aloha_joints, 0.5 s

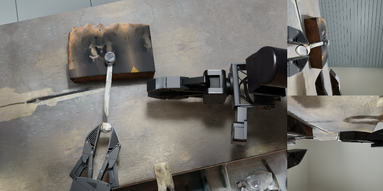R joints -86 -29 146 -70 27 -25 -65, 413 -25 80, 8 99 -7, 4 7 100, 28. L joints -1 48 -71 -106 14 -29 54, 329 85 57, 96 -27 -8, -27 -96 0, 26. Camera 143 16 971, 28 -2 -96, -8 -100 0
[-0.018, 0.840, -1.247, -1.847, 0.247, -0.511, 0.948, 0.25, -1.505, -0.499, 2.552, -1.220, 0.471, -0.431, -1.128, 0.28]

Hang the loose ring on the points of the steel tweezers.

[-0.063, 0.821, -1.229, -1.824, 0.302, -0.496, 0.904, 0.15, -1.505, -0.499, 2.552, -1.220, 0.471, -0.431, -1.128, 0.28]
